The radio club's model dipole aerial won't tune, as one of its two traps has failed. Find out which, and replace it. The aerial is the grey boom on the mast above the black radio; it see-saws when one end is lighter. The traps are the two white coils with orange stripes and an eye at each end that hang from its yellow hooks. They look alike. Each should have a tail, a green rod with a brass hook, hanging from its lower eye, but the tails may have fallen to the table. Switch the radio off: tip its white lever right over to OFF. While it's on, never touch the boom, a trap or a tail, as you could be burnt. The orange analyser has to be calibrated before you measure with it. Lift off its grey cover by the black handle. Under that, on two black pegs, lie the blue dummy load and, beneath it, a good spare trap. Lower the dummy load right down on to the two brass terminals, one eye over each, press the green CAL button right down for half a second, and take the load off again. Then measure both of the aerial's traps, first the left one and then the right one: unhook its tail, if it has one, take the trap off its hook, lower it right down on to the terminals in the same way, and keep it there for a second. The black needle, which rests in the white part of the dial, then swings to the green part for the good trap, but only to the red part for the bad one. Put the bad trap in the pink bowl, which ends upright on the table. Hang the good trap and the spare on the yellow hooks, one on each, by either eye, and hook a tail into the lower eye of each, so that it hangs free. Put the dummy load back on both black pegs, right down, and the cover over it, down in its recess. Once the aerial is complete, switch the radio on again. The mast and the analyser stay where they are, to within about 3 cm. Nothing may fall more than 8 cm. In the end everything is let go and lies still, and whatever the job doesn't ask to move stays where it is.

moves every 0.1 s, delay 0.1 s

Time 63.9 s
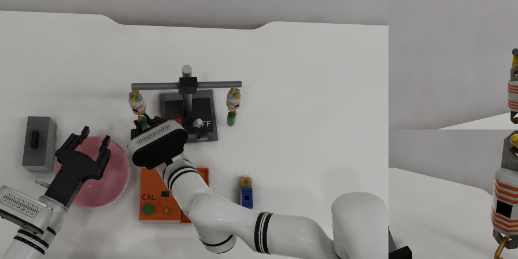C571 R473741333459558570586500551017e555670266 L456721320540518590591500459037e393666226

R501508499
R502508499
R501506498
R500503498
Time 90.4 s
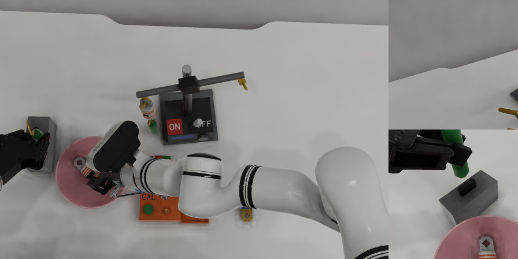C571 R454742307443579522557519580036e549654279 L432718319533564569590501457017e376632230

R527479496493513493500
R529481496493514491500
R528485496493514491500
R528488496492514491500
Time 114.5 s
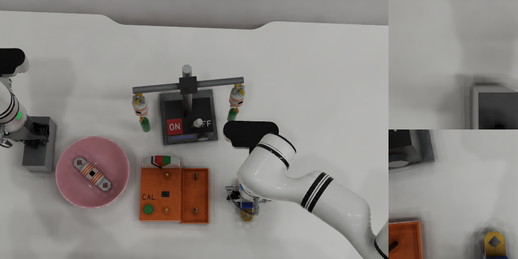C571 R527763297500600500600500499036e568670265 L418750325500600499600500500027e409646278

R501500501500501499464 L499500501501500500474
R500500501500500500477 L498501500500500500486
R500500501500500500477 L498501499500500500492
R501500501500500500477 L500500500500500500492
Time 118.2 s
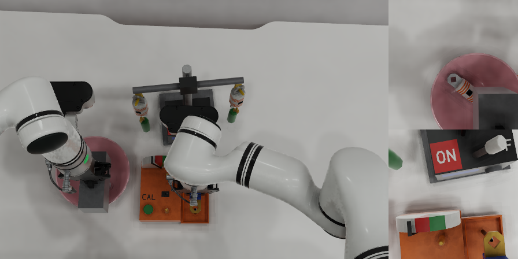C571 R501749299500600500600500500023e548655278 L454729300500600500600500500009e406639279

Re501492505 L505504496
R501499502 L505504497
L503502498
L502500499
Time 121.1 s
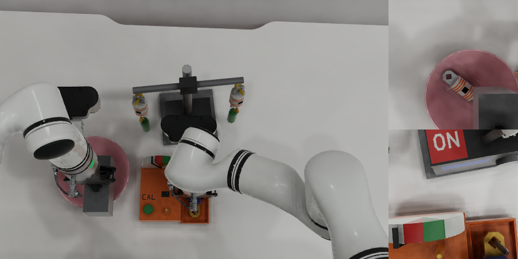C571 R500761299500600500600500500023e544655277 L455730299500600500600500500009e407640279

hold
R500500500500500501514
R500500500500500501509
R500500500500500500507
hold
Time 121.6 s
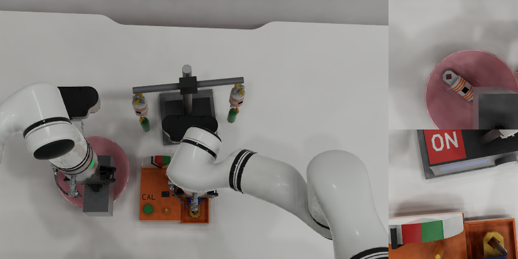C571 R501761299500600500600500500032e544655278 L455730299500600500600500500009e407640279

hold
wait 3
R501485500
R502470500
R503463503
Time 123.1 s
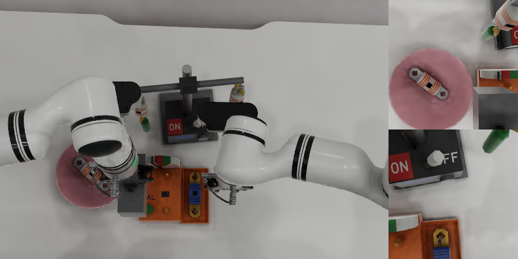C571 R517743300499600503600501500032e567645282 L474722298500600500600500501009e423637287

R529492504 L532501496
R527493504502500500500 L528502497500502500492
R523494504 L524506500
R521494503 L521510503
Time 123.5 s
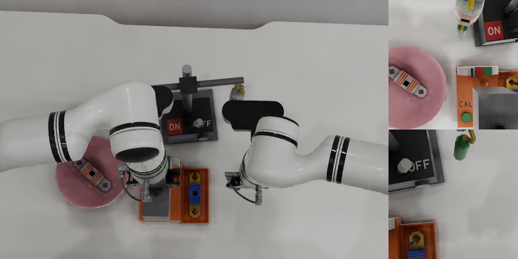C571 R528740300500600505600500500032e576643281 L486722296500600500600500498009e433638289

R519494503501501500500 L518511504
R517495503 L516510503
R515495503502500500500 L514509503500499500492
R514495502 L513509503
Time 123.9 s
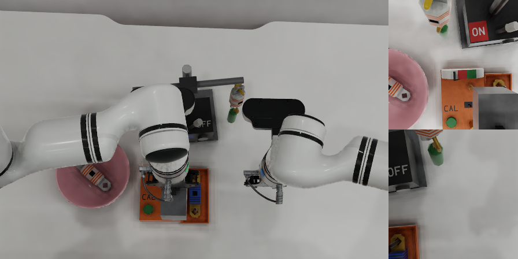C571 R535738301500600507600500500032e583641279 L493726297500600500600500498009e440640288

R514496502 L512509504
R514496503 L511508503
R512496503 L509507503500499500492
R510497502 L508506503
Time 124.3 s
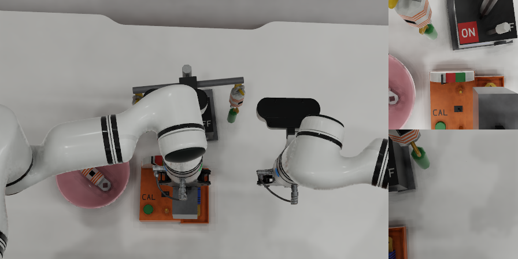C571 R540737301500600507600500500032e587639277 L497730298500600500600500499009e445641288

R508497502 L506505503
R505498501 L503503501
R504498502501500500500 L503503501
R506498501 L505504502
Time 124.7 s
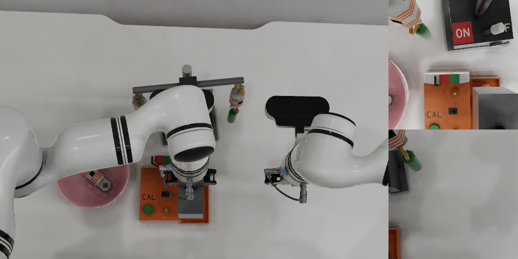C571 R542736301500600507600500500032e589638276 L499731298500600500600500499009e448642287

R508498502 L506504502
R507498502 L504503502
R503498502 L502502502
hold
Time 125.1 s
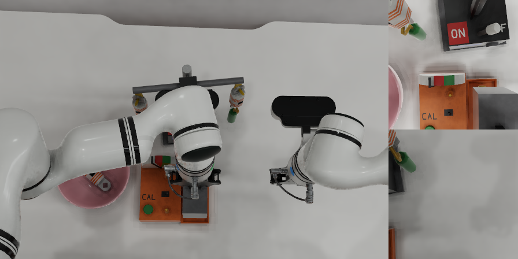C571 R545735302500600508600500500032e591637275 L501732299500600500600500499009e450642287

hold
hold
L500506500
L500512499
L499519498
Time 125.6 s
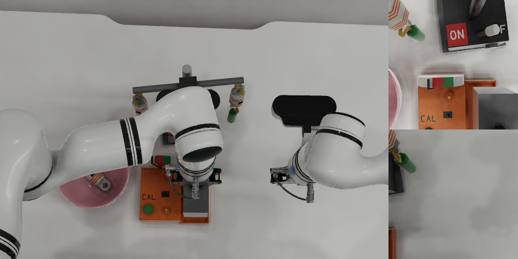C571 R545735302500600508600500500032e591637275 L501734299500600500600500499009e450644286

L499522499
L499517499
L499514499
L499513500
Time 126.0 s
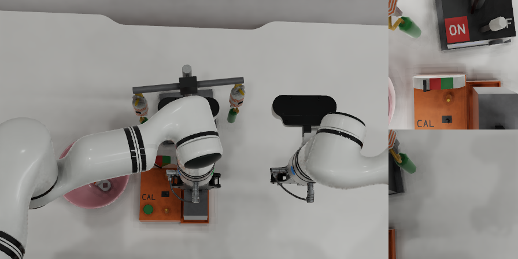C571 R545735302500600508600500500032e591637275 L501741299500600500600500499009e451647285

L499512499
L499509499
L499508499e502498501
L499508500e503497501
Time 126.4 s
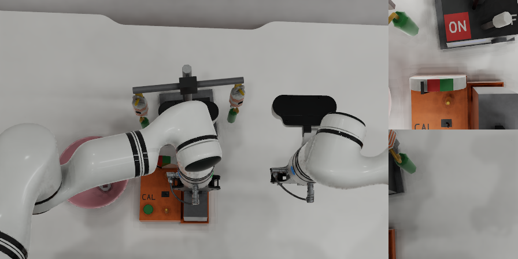C571 R545735302500600508600500500032e591637275 L501745298500600499600500499009e452648284

L500507502
L499507501
L500505499
L499502500
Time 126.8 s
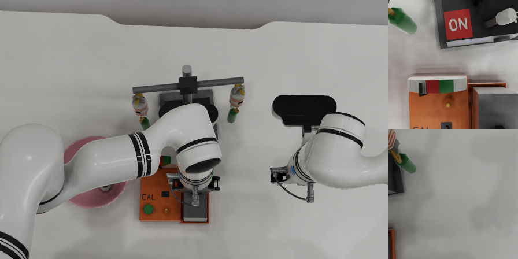C571 R545735302500600508600500500032e591637275 L501748299500600500600500499009e453648284

hold
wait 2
L499501499500500500518
L500501499500500500518
L500501500500500500514
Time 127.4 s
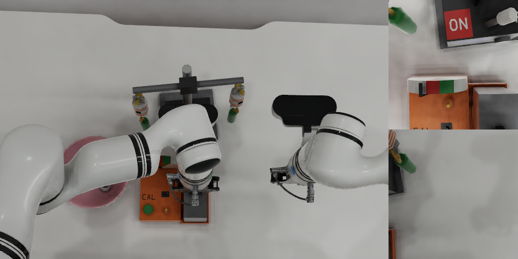C571 R545735302500600508600500500032e591637275 L501748299500600500600500499024e452649284

hold
hold
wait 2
L501482504503500500500
L502465508506500500500
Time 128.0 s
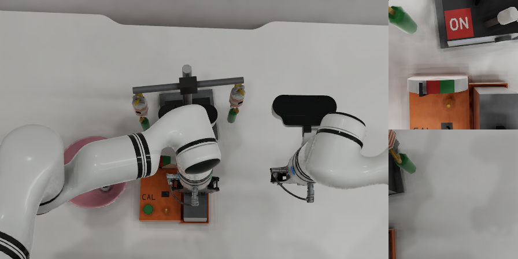C571 R545735302500600508600500500032e591637275 L501746299500600501600500500026e452647284

L504468519513501500500
L505480526518501501500
L506487527519502501474
L507490527519502501474
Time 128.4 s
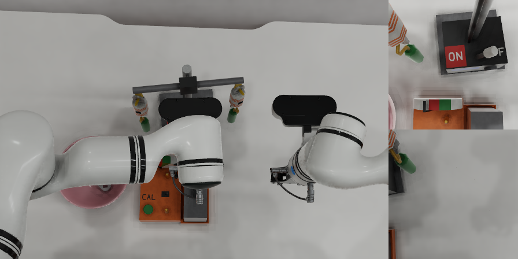C571 R545735302500600508600500500032e591637275 L503736308500597523600500501014e452643286

L507495526519502501486
L508498524519502501500
L508503524519502501500
L508507525519502501500
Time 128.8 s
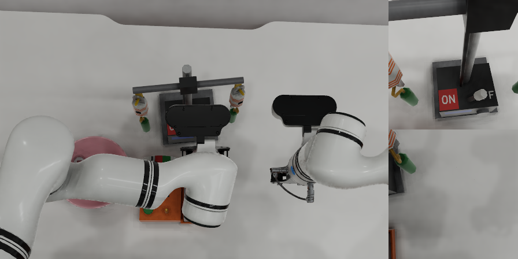C571 R545735302500600508600500500032e591637275 L506735320501587550600499500000e457644284

L507512525518501501500
L507514524517501501500
L502519524512501501500
L499520522507501501500
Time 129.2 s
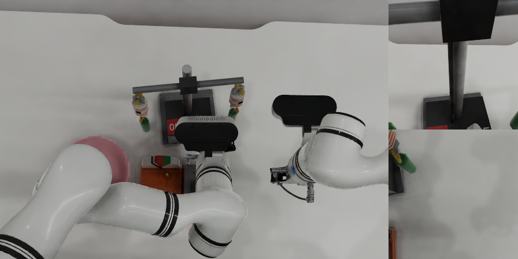C571 R545735302500600508600500500032e591637275 L509740330502573569600499498000e462651279

L497512515503499501500
L492506506e490513496
L486504502e480512500
L480504499
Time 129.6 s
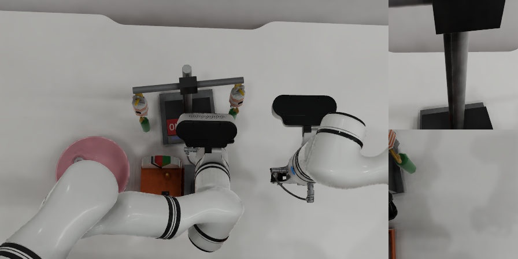C571 R545735302500600508600500500032e591637275 L506744335501571571600500498000e461656276

L484501498
L485500499
L489500500e487507499
L489501500e487509497
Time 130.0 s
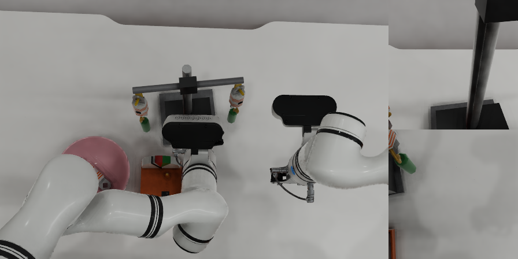C571 R545735302500600508600500500032e591637275 L502744334502571571600500497000e456657277

L490501499
L490501499
L489500500
L488500500
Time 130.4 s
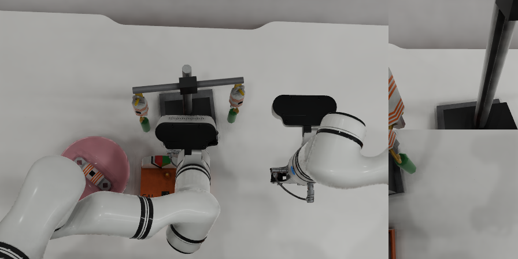C571 R545735302500600508600500500032e591637275 L500744334502571570600500497000e452660277

L491500500e490507497
L494500501e493507496
L495501500
L496500500
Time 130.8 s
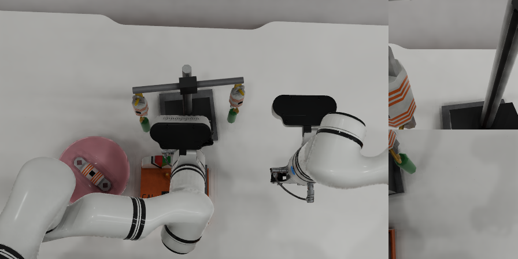C571 R545735302500600508600500500032e591637275 L498744334502571571600500498000e450661277

L497500500
L497500501
L497500501
L498500500
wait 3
L501485486500502500500
L503470471499504500500
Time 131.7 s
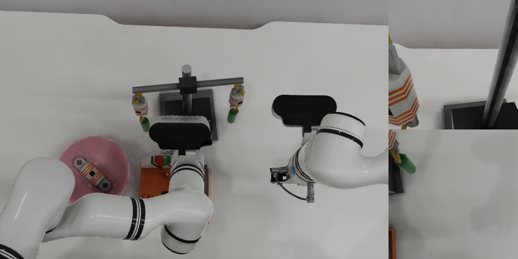C571 R545735302500600508600500500032e591637275 L497742332500571571600501498000e447660278

L494466464497510499540
L482466464495515499540
L471467466495515500531e442485504
L473467465495515500511e442485498
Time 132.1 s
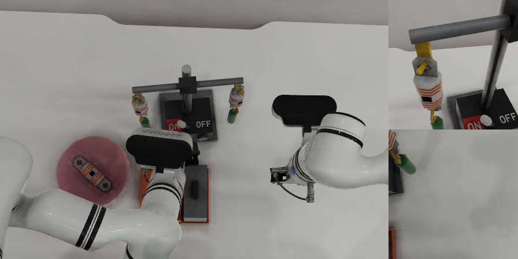C571 R545735302500600508600500500032e591637275 L490728318512575566598502480039e434654282

L486482479496508499500
L497494494499503499500
L504499498
L504500498
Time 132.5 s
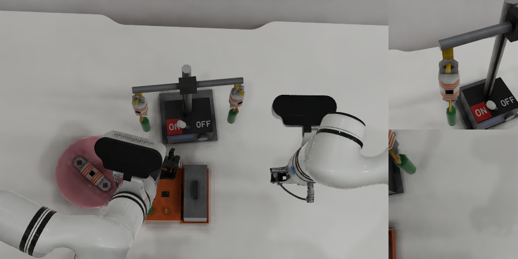C571 R545735302500600508600500500032e591637275 L485723313516576563597501474040e424651282

L504500498
L504500498
L503500499
L502500499
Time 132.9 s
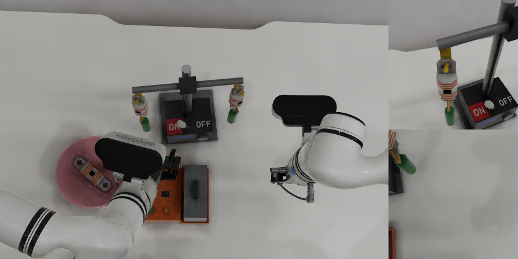C571 R545735302500600508600500500032e591637275 L485723313517576562596501473040e424651282

hold
hold
hold
hold
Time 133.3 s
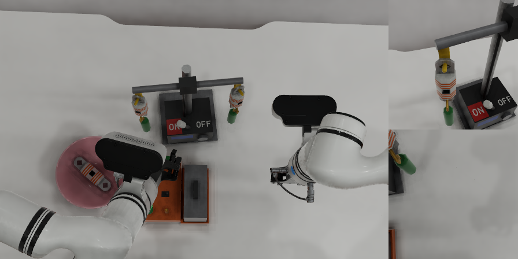C571 R545735302500600508600500500032e591637275 L485723313517576562596500473040e424651282

hold
hold
hold
hold
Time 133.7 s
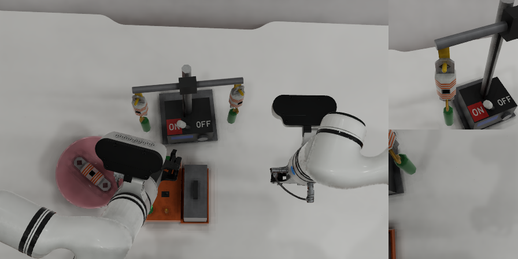C571 R545735302500600508600500500032e591637275 L485723312517576562596500473040e424652282

hold
hold
hold
hold
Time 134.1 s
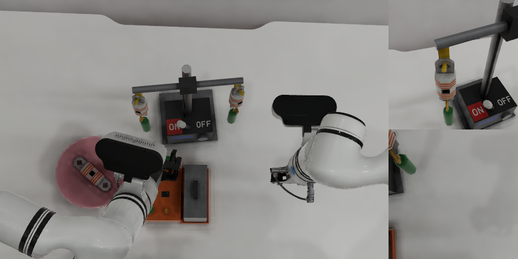C571 R545735302500600508600500500032e591637275 L486723312517576562596500473040e424652282

done
